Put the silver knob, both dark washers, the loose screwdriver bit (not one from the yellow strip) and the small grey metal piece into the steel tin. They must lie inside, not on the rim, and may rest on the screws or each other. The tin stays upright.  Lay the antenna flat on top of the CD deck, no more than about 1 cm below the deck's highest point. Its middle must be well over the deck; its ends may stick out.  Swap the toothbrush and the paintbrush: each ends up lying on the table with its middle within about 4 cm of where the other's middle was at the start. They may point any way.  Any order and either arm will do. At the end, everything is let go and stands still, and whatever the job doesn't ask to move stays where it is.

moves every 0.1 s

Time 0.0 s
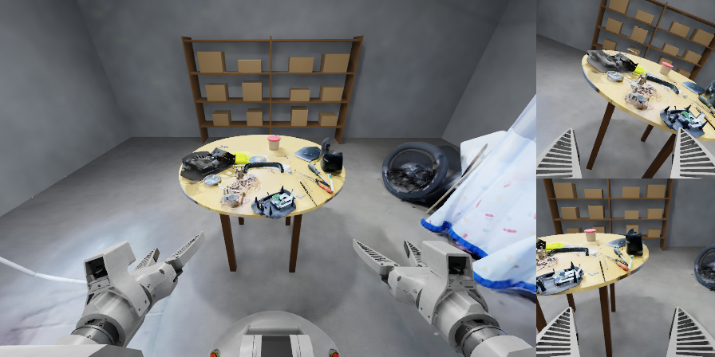C533 R577607337501538593600500498119e555563175 L448606336500538593594467513119e462563173 E500535

B500500499 E499588
E500587
E500543
E500509
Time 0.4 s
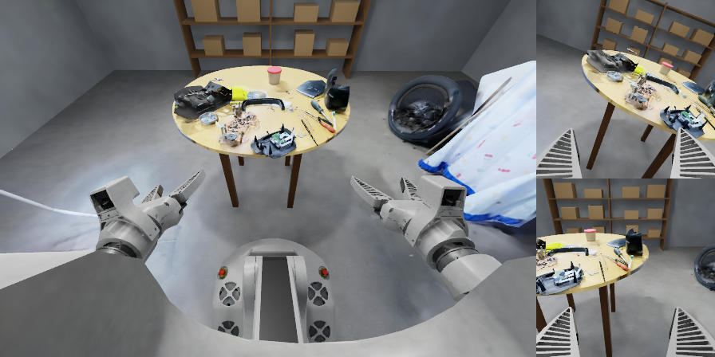C550 R573600335502538593600500498119e550556174 L444600335501538593594467512119e458556172 E500550

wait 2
B505500501
B510501502
B515501502
B519501502
B521502503
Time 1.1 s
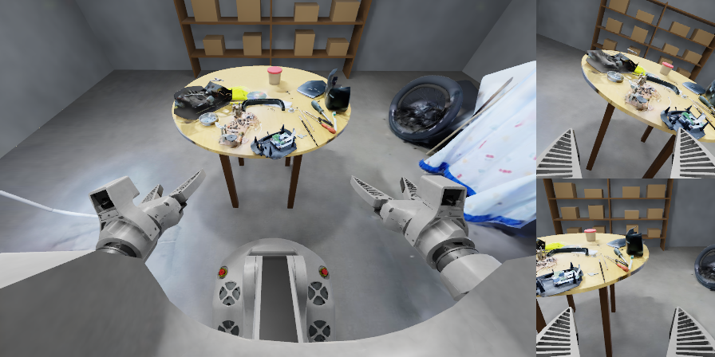C549 R575602336502538593600500498119e551558174 L445601335501538593594467512119e459558173 E500550

B522502504
B523503504
B523503504
B523503504
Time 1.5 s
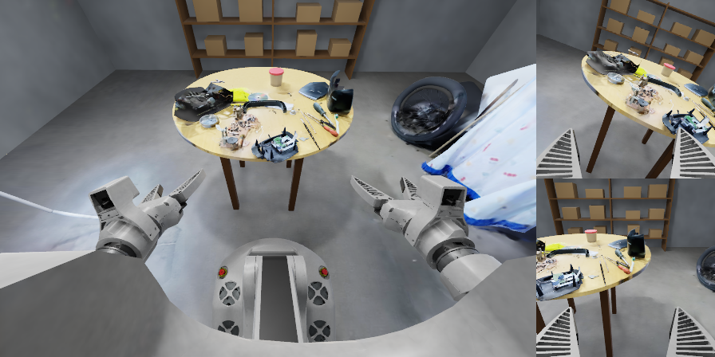C550 R573604334502538593600500498119e550559173 L444603334501538593594467512119e457559171 E500550

B523503503
B523503503
B522503503
B522503504
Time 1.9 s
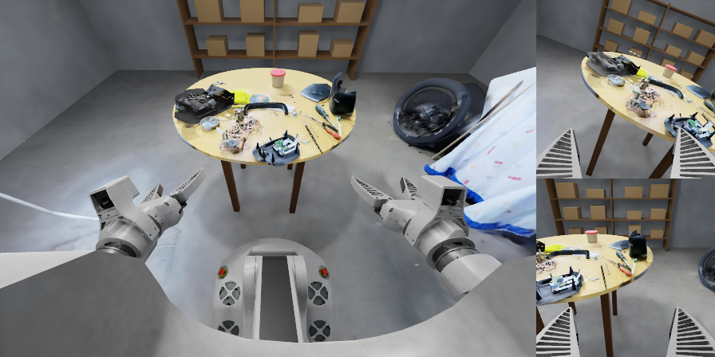C550 R571600337501538593600500498119e548556175 L441599336500538593594467513119e456556173 E500550

B522503504
B522503504
B523503504
B523503504
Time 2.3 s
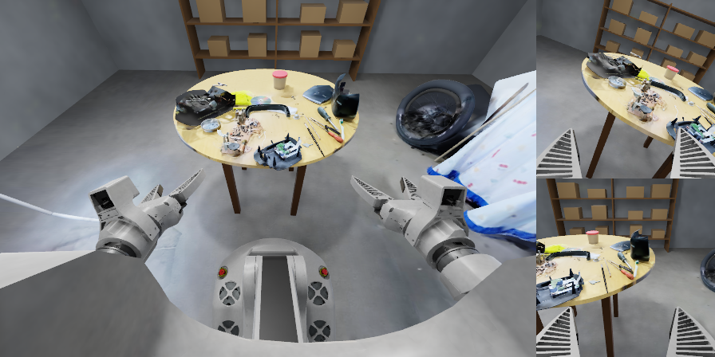C550 R571602335502538593600500498119e548558174 L441601335501538593594467512119e455558172 E500550

B523503504
B523502503
B523502503
B522502503
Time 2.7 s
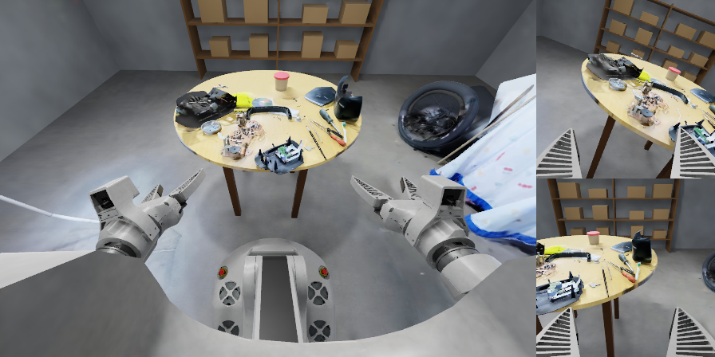C549 R569600337503538593600500497119e545556176 L440599338502538593594467511119e452556175 E500550

B522503504
B522503504
B523503504
B523503503
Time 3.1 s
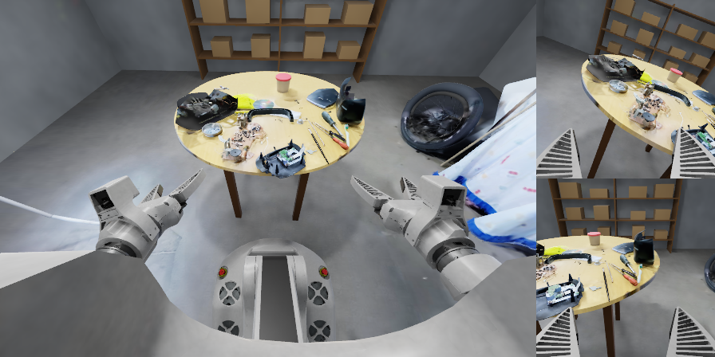C550 R572600335502538593600500498119e549556173 L443599334501538593594467512119e457556171 E500550

B523503503
B523503504
B523503504
B523503504
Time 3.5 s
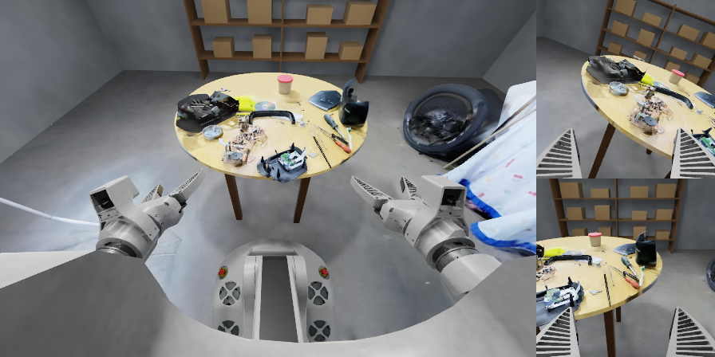C550 R573602336502538593600500497119e549558175 L443601336501538593594467512119e456558174 E500550

B522503504
B522503503
B522503503
B522503503
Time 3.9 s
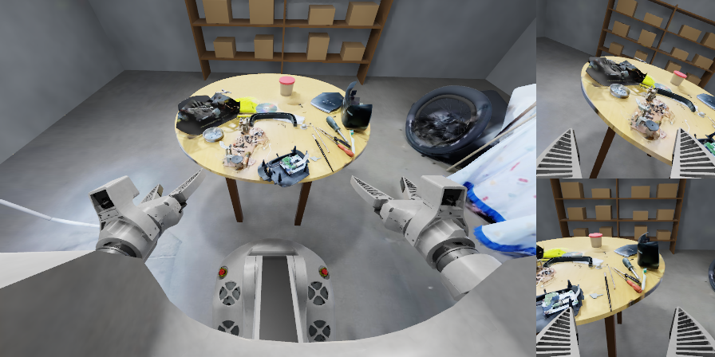C550 R576599337502538593600500498119e552555176 L446598337501538593594467512119e460555174 E500550

B523503504
B523502504
B523502504
B523502504
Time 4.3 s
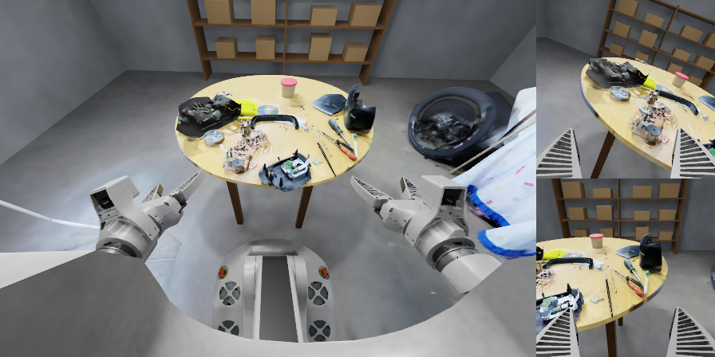C550 R573598334502538593600500497119e549554172 L443598334501538593594467512119e457554171 E500550

B523503504
B523503503
B522503503
B522503503
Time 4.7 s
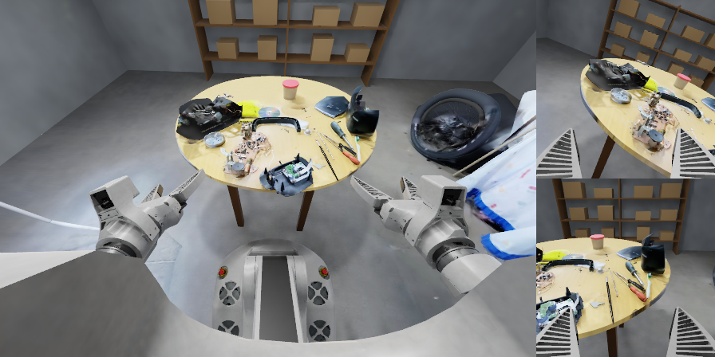C550 R575599335502538593600500498119e553554174 L446598335501538593594467513119e460554172 E500550

B522503504
B522503504
B523503504
B523503504
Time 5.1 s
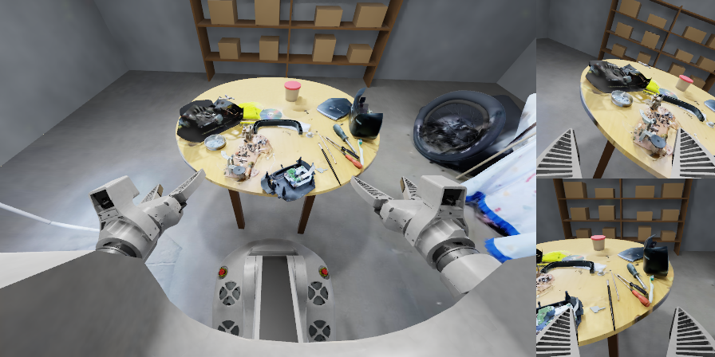C550 R571602339501538593600500498119e549558177 L441601338500538593594467513119e456558175 E500550

B523503503
B523502503
B523502504
B523502504
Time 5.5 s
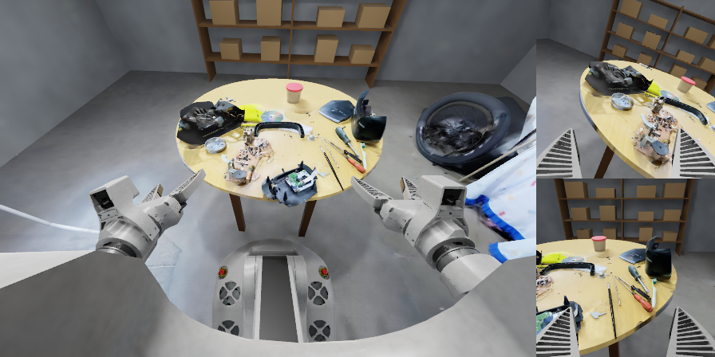C550 R572606335502538593600500498119e549562174 L442606335501538593594467512119e456562172 E500550

B523503504
B522503504
B522503503
B522503503
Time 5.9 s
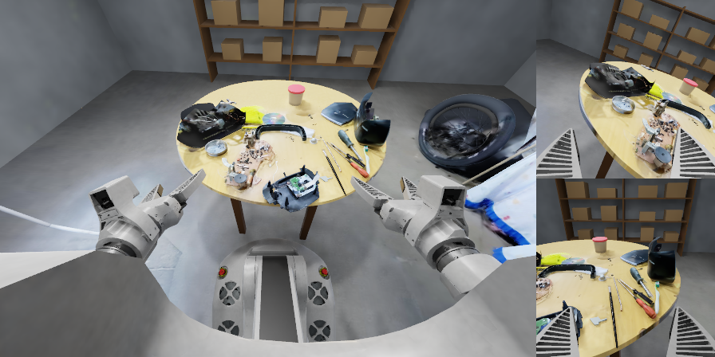C550 R572600340501538593600500499119e550555178 L442599339500538593594467513119e458555176 E500550

B522503503
B523503504
B523503504
B523503504
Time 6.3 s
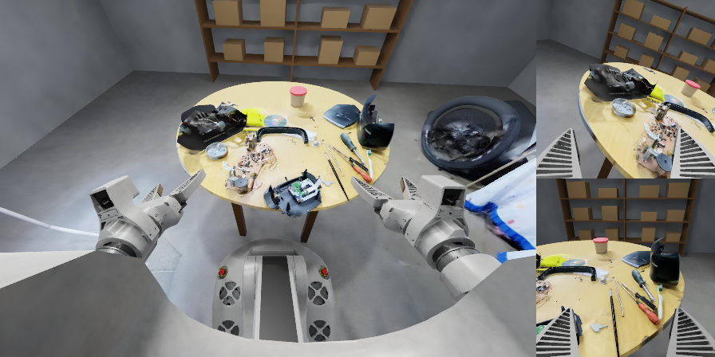C550 R572605339502538593600500497119e548561178 L443605340501538593594467512119e456561177 E500550

B523502504
B523502504
B523502503
B523503504
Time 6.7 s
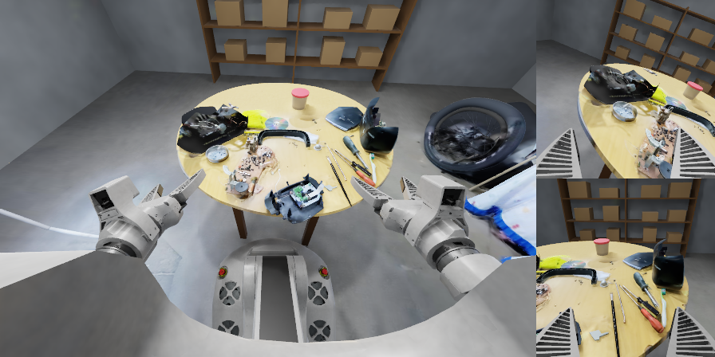C550 R573601336502538593600500498119e550557174 L444600336501538593594467512119e458557173 E500550

B523503504
B522503504
B522503503
B522503503
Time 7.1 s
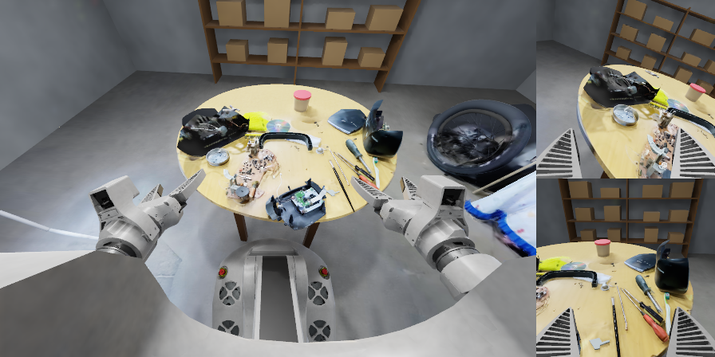C550 R573602336501538593600500499119e551558174 L443602334500538593594467513119e459558172 E500550

B522503503
B523502504
B523502504
B523502504
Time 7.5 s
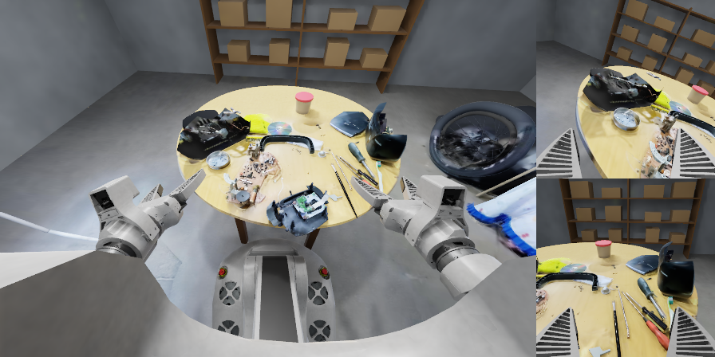C550 R572601337502538593600500498119e549557175 L443600336501538593594467512119e457556173 E500550

B523502504
B523503503
B523503503
B523503504
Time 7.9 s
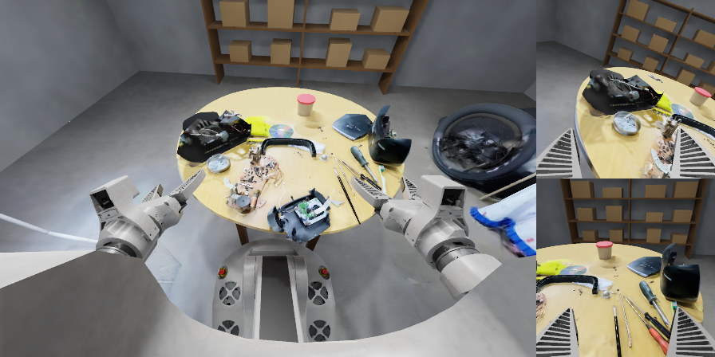C550 R574602334503538593600500497119e549558173 L444601335502538593594467512119e457558172 E500550

B523503504
B522503504
B522503504
B522502503
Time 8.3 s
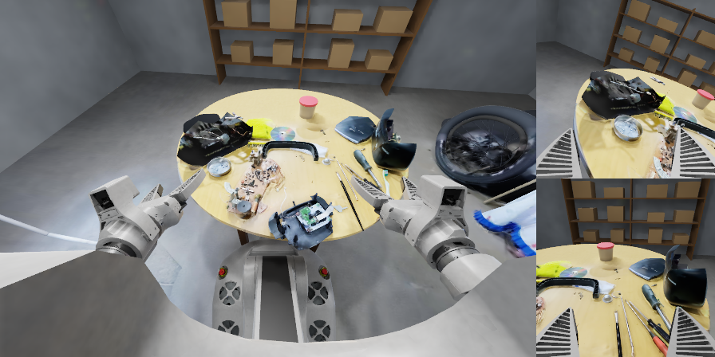C550 R570599336502538593600500498119e547555175 L441599336501538593594467512119e454555173 E500550

B522502503
B523502503
B523503504
B523503504
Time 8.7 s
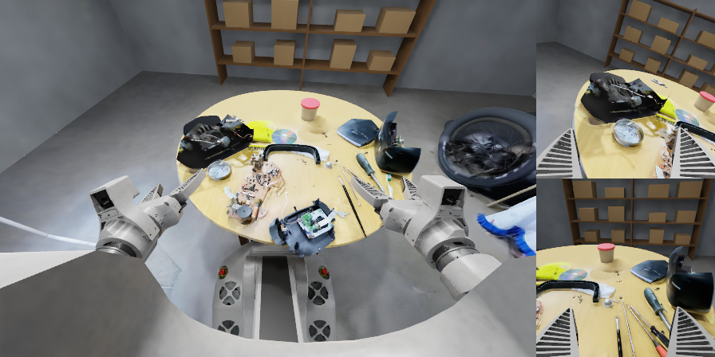C550 R579604336502538593600500497119e555560174 L449603336501538593594467512119e463560173 E500550

B523503504
B518502503
B513502501
B508501501
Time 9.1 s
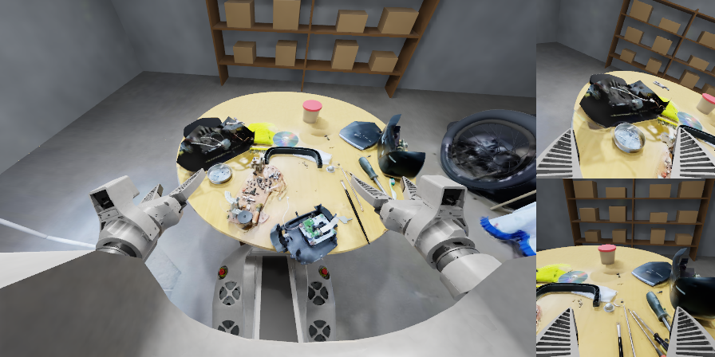C550 R570599338502538593600500498119e546555176 L440599338501538593594467512119e454555175 E500550

hold
hold
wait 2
R500499504497497498500
R500498507494495495500
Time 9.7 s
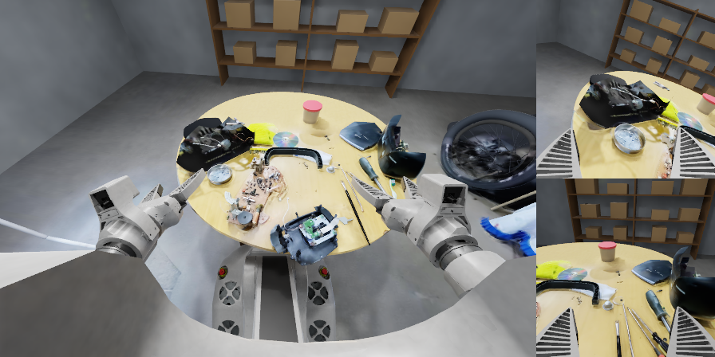C550 R570600338501541591600498500119e549559179 L440599338501538593594467512119e454555175 E500550

R498495514487489491500
R498496516489490494500
R496493516491492496500e584557560
R498491511493493493500e583536559
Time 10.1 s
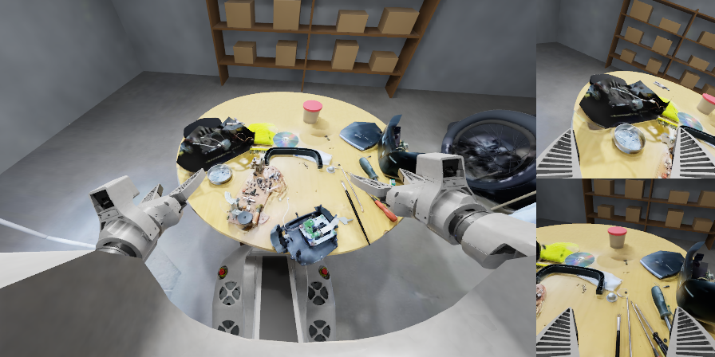C550 R570600342495553585599494510119e570578194 L440599338501538593594467512119e454555175 E500550

R500493504494493491500e571518548
R503492507486486484500e624500614
R502495509488489487500
R507491515480482481500e641426621
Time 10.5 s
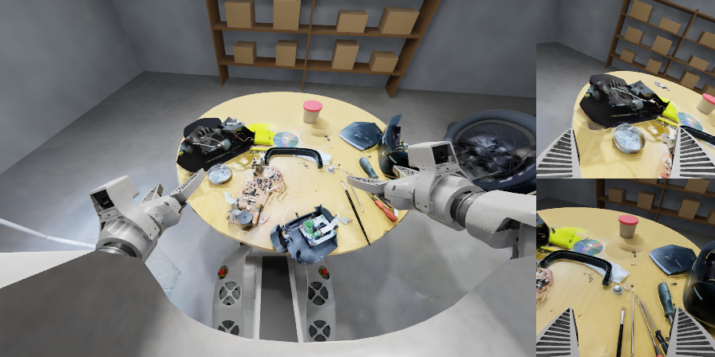C550 R567601343491562578597489520119e595580214 L440599338501538593594467512119e454555175 E500550

R511486519472475475500e648368645
R516481523466471469500e625323663
R520474528466467467500e588335672
R514469528469474470500e552361662
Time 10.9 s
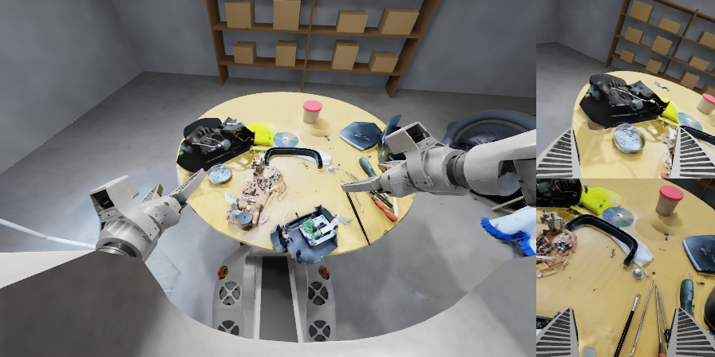C550 R561606344481580557585484550119e623561243 L440599338501538593594467512119e454555175 E500550

R527464532479485475500e528386628
R549456531483492469500e513382616
R560455529481492471500e508356591
R566453532481482469500e502331575
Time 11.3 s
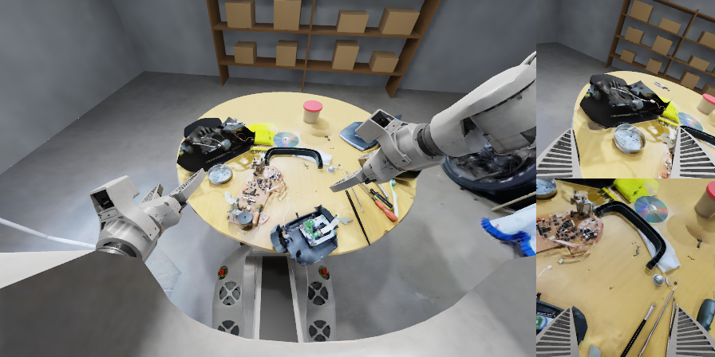C550 R553606347481587545572482567119e626548268 L440599338501538593594467512119e454555175 E500550

R571450534481472467500e499329564
R576448532483459466500e503334538
R581447528484448464500e505336515
R586446518485439462500e507344497
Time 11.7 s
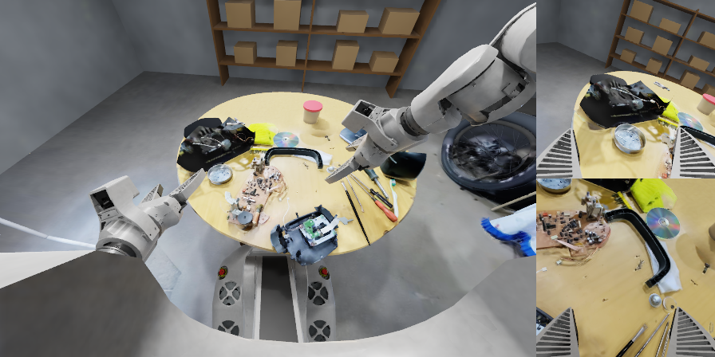C550 R549605358478588542557477579119e626539279 L440599338501538593594467512119e454555175 E500550

R588449505485430460500e507349486
R591453494485420456500e506350483
R597458485486410452500e503351484
R604466476488402447500e499351489
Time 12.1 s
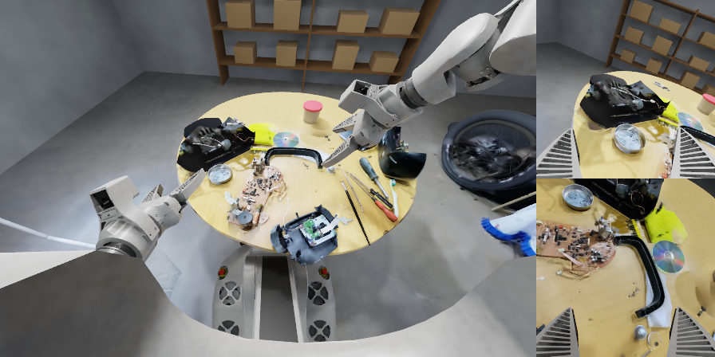C550 R543597368465586538532473591119e627532281 L440599338501538593594467512119e454555175 E500550

R612475469491396443500e494351498
R619484466494393441500e487352508
R622490469498393442500e480354519
R619494475502396445500e472358529
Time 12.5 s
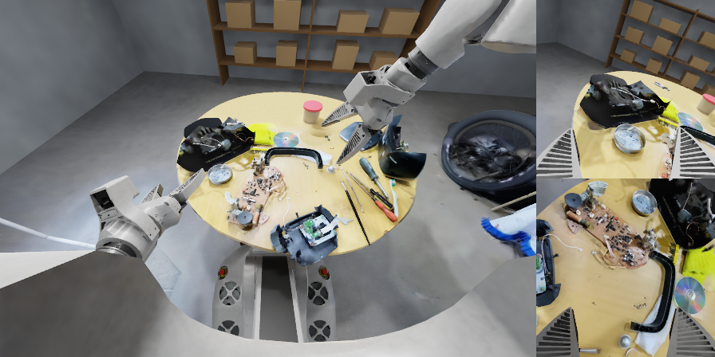C550 R543593365462591516471472591119e626522284 L440599338501538593594467512119e454555175 E500550

R617492484504399449500e465365537
R615490490505407454500e461378537
R612489494505416458500e459395535
R603485497503432465500e462414527
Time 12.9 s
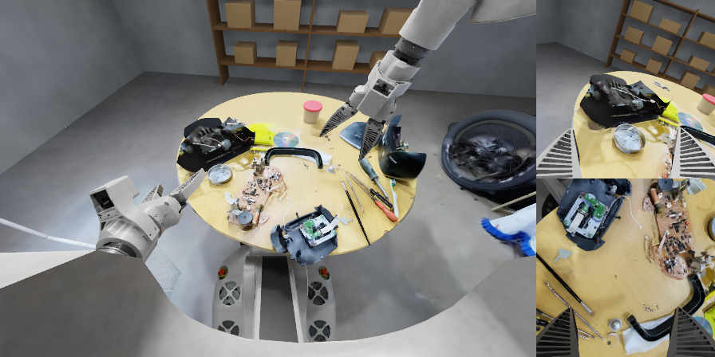C550 R553595364480598504416481550119e620503293 L440599338501538593594467512119e454555175 E500550

R589482497501447472500e467434521
R565481498499466480500e476455512
R534484500499484489500e487476506
R508492503501496497500
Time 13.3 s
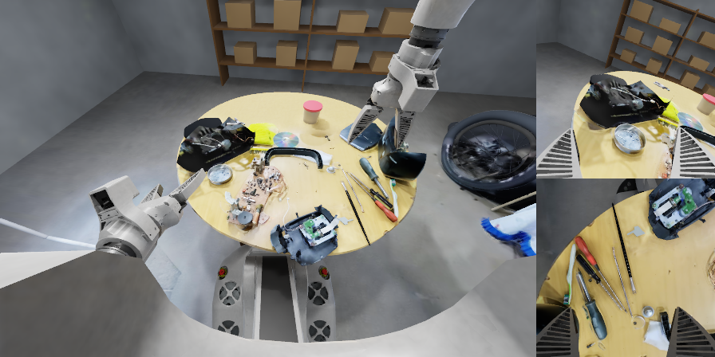C550 R572591362500600499401500515119e613489298 L440599338501538593594467512119e454555175 E500550

R501497503
R501498502
R501499502
R501499502
hold
